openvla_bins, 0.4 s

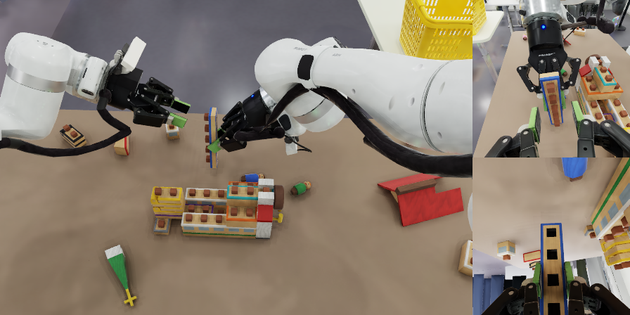R -47 -37 893, -72 46 51, -5 70 -71, 32. L -117 -94 841, 91 33 25, -5 68 -73, 45. Camera 778, 0 -62 -78

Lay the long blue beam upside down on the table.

164 119 127 138 167 90 1 119 123 123 128 128 128 128
